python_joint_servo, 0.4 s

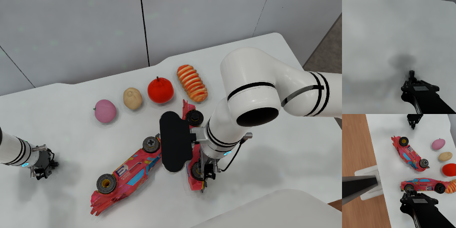R joints 62 98 -123 -102 66 101 2, 265 -68 152, 2 6 -100, 97 -25 0, 20. L joints -44 -90 128 42 -72 -58 -99, 417 318 15, 14 0 -99, 99 -8 14, 14. Camera 122 48 748, 43 -12 -89, -28 -96 0
right.servo_j([1.090, 1.702, -2.153, -1.777, 1.150, 1.769, 0.032])
right.gripper.move(0.020)
left.servo_j([-0.774, -1.566, 2.226, 0.742, -1.252, -1.007, -1.724])
left.gripper.move(0.014)

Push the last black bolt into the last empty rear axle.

right.servo_j([1.105, 1.735, -2.190, -1.727, 1.125, 1.756, 0.028])
right.gripper.move(0.000)
left.gripper.move(0.000)
